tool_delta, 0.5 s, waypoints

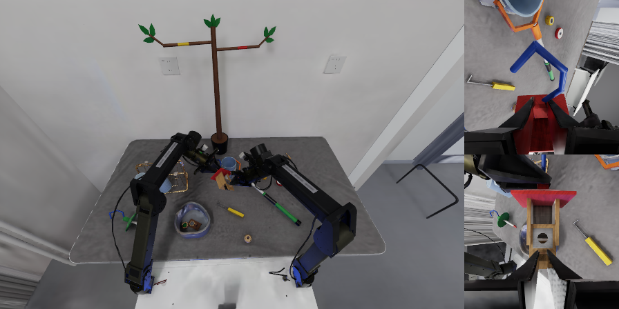R 7 643 431, -71 70 8, 69 68 25, 8. L -56 672 525, 76 64 -11, 65 -73 19, 16. Camera 880, 0 73 68, 100 -1 0

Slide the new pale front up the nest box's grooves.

R522500507500500500492 L500500500500500500484
